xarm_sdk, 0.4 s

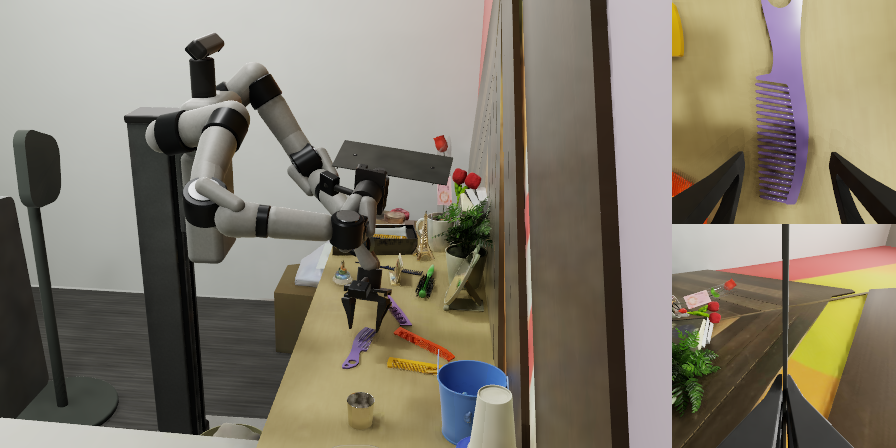R 428 -197 396, 22 95 22, 8 -24 97, 2. L 398 -223 31, -7 -34 -94, -98 19 1, 60. Camera 497 -1751 841, -10 93 -34, 99 11 0
right.set_servo_cartesian([427.6, -197.4, 395.6, 77.4, -7.3, 168.7])
right.set_gripper_position(22)
left.set_servo_cartesian([398.3, -222.6, 31.1, 179.7, -20.6, -100.7])
left.set_gripper_position(569)

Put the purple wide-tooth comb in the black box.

right.set_servo_cartesian([427.6, -197.5, 395.8, 77.3, -7.3, 168.8])
right.set_gripper_position(0)
left.set_servo_cartesian([399.8, -223.1, 12.1, 180.3, -20.5, -100.8])
left.set_gripper_position(596)
